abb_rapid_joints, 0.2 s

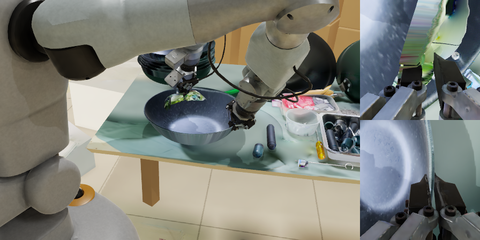R joints 55 33 -122 98 146 -16 2, 520 -240 73, 39 44 -81, -9 -86 -51, 5. L joints 151 91 -98 -57 23 -33 77, 614 6 75, 30 31 -90, 10 93 36, 11. Camera -386 -689 674, 71 50 -50, 58 -81 1
T_ROB_R: MoveAbsJ [54.8,33.5,-121.5,97.6,145.7,-16.0,1.8], vmax, fine, tool0;
T_ROB_R: g_MoveTo 5.4;
T_ROB_L: MoveAbsJ [151.1,91.5,-98.4,-57.3,23.3,-32.7,76.6], vmax, fine, tool0;
T_ROB_L: g_MoveTo 11.5;

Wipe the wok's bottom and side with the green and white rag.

T_ROB_R: g_MoveTo 0.0;
T_ROB_L: MoveAbsJ [151.4,91.5,-98.3,-57.2,23.5,-32.6,76.6], vmax, fine, tool0;
T_ROB_L: g_MoveTo 0.0;
